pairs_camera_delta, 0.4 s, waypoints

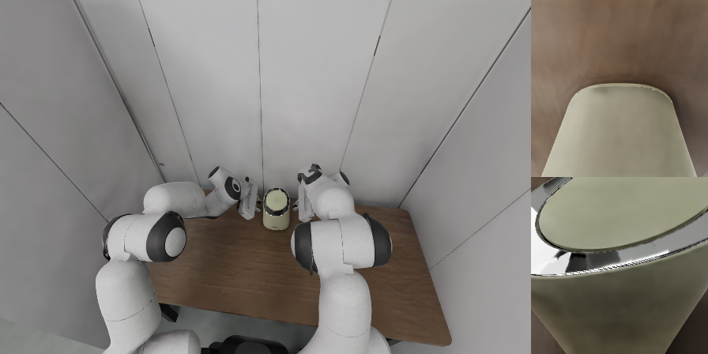R 142 143 1119, -63 49 60, 8 -73 68, 0. L -31 136 1125, 65 56 51, 8 -72 69, 29. Camera 1019, -1 -69 -73

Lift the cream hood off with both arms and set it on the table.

R: position x=-1 y=+3 z=-2 rotation rx=-0.4 ry=+0.1 rz=+0.1 | L: position x=+0 y=+1 z=+1 rotation rx=+0.2 ry=+0.1 rz=+0.7 grip=+1
